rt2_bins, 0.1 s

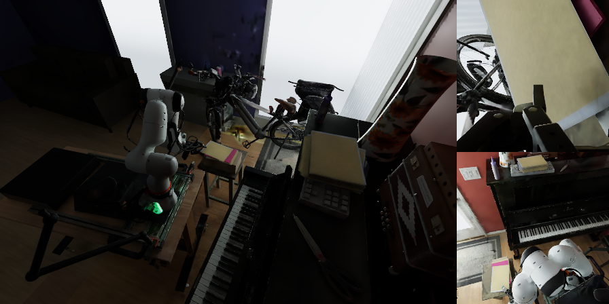R 520 -62 8, 45 -76 -47, -24 40 -88, 42. Camera -556 -518 1102, 69 17 -70, 23 -97 0

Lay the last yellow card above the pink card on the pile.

0 129 127 133 120 123 128 181
